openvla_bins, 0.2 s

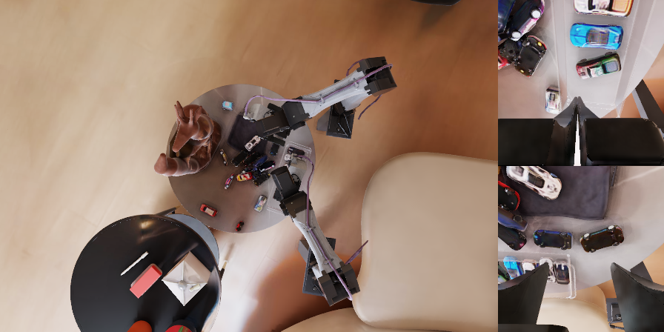R 113 -128 1206, -24 4 97, 32 -94 12, 77. L 120 92 1202, -1 -24 97, 96 28 8, 0. Camera 1290, -1 -4 -100

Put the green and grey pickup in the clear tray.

128 128 128 128 128 128 226 129 128 128 128 145 68 117
